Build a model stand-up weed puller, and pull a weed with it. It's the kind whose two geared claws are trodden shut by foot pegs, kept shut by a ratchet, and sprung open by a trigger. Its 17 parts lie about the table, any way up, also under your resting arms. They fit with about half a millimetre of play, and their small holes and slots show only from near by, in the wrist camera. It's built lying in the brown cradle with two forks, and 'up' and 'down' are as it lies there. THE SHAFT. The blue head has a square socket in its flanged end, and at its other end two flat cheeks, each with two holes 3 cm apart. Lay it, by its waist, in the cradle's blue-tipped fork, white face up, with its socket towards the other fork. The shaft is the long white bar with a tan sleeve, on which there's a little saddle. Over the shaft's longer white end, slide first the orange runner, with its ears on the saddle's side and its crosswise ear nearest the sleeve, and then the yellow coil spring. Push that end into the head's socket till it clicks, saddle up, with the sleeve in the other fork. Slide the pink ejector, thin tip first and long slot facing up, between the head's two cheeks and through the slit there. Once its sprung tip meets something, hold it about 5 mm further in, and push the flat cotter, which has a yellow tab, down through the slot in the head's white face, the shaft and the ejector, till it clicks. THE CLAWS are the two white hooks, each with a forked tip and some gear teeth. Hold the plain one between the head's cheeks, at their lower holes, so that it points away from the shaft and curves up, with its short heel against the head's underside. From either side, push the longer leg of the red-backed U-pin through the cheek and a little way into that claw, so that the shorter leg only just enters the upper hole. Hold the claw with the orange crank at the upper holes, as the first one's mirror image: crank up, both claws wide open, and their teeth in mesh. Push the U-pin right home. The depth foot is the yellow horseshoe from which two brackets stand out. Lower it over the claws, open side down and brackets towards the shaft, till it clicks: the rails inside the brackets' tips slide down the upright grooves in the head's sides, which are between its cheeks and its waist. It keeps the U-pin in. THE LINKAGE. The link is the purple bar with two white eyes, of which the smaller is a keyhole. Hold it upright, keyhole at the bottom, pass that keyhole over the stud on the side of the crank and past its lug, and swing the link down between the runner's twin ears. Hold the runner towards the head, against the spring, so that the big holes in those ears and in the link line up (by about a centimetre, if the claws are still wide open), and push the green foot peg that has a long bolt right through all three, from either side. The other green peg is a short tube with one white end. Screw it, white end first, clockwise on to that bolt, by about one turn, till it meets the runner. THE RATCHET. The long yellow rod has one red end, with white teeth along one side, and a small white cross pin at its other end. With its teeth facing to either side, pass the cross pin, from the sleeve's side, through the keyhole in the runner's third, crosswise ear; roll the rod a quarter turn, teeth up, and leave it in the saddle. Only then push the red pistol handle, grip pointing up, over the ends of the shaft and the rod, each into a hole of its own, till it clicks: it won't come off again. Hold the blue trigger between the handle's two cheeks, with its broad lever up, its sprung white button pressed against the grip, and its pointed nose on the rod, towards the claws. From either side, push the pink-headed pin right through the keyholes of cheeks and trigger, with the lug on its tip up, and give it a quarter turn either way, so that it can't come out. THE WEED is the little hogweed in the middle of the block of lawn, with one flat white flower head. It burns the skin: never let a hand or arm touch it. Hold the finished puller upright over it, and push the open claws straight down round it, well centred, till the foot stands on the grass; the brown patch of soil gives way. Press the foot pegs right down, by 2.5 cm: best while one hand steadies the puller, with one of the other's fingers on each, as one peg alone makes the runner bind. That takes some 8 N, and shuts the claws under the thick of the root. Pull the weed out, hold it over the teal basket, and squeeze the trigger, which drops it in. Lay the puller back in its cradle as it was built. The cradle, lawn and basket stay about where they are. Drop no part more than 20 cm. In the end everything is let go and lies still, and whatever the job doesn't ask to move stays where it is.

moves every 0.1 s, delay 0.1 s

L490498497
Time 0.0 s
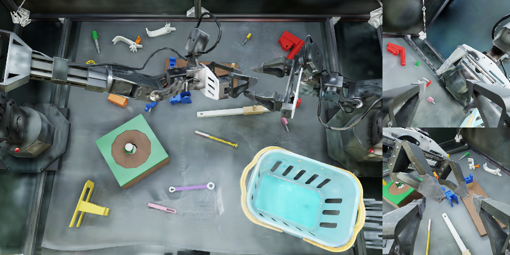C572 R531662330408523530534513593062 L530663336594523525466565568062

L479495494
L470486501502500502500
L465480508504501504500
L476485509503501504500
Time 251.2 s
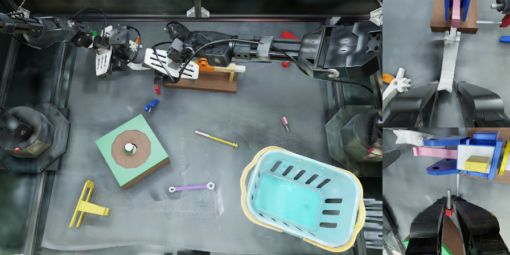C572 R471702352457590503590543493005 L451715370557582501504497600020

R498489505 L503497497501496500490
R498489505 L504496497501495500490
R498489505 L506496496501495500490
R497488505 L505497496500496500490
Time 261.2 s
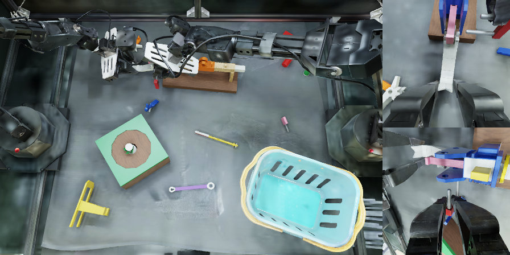C572 R471698355454589506588546494004 L455713367556583503499496600020

R497490502
R497489502
R497489502
R497487502 L500499501
R497486503
R497487503501499502497
R498489503
R499491502
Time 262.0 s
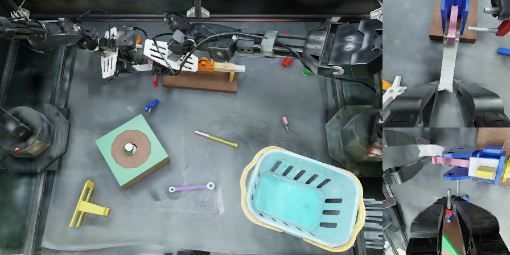C572 R470696355453588506588547495004 L455713368556583504499496600020

R499493501
R498494501
R498494501
R499496500
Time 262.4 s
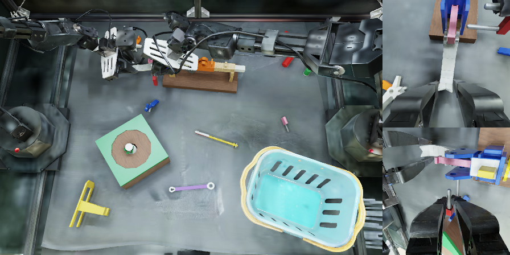C572 R470695356453588506588548495004 L455713368555583504499496600020

R499496500
R499496500
R499496500
R499496500
R499496500
R499497500
R499498500
R499498500
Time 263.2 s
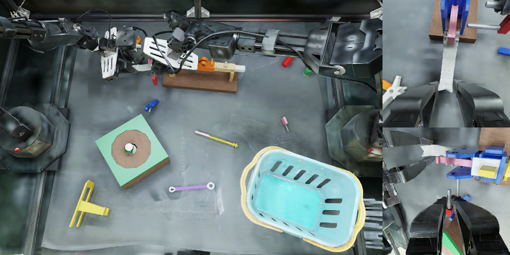C572 R470694356452588506588548495004 L455713368555583504499496600020

hold
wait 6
L501499499
L502499499
L503498499
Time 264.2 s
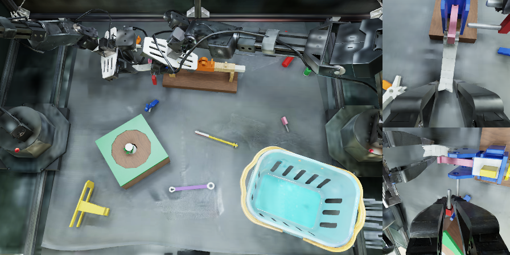C572 R470694356452588506587548495004 L455713368555583504499497600020

L505497499
L507496499
L508496498
L509496498
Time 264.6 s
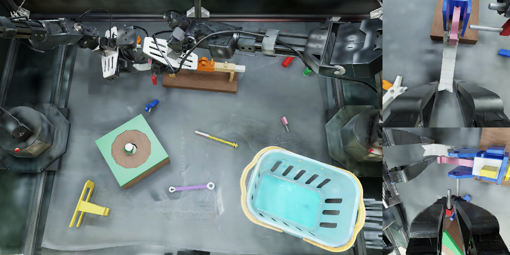C572 R470694356452588506587548495004 L456713368555583504497497600020

L500500500500500500490
hold
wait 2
L501500498
L501500497
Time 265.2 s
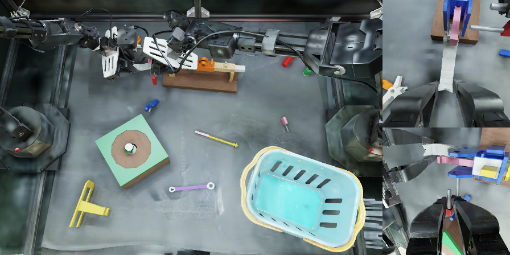C572 R470694356452588506587548495004 L456713368555584504497497600020

L501500497
L501500496
L501500496
L501500497
L502499495
L501499495
L503499495
L504498495
L506497495
